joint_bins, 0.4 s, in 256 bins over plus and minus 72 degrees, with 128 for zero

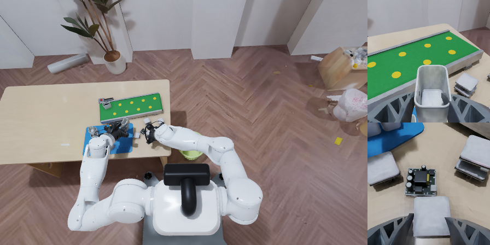R joints -34 -92 -1 -63 73 35 -18, 454 224 20, 37 51 -78, 81 -58 1, 37. L joints 110 -40 -104 -100 -40 24 -23, 468 366 132, 82 -30 -50, -34 -94 0, 30. Camera -83 3 1227, 46 1 -89, 0 -100 -1

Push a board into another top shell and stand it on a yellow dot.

138 136 124 112 121 135 133 91 127 130 128 130 128 127 124 70
